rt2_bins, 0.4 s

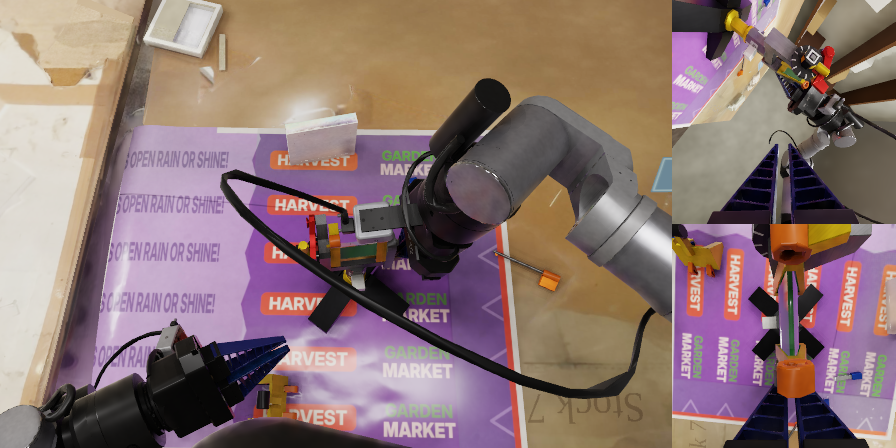R 392 -42 145, -10 31 -95, 95 32 1, 9. L 224 80 206, 65 -75 -7, 50 36 79, 14. Camera 153 -4 862, 34 7 -94, 21 -98 0

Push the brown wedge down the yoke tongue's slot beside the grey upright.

0 119 126 128 127 128 87 255 128 128 128 128 128 128 219
